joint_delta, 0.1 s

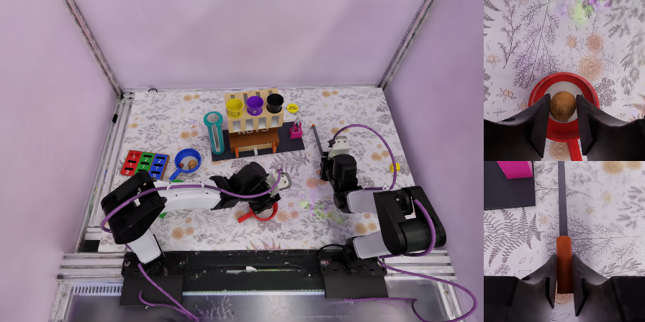R joints 10 82 16 38 6 4, 339 -265 56, 89 4 -45, 4 -100 0, 17. L joints -59 95 50 0 10 9, 192 -54 71, 22 -69 -69, -95 -31 0, 31. Camera -180 15 967, 50 2 -86, 0 -100 -2

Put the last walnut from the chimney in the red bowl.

R489605551647454492483 L500500500500500500469
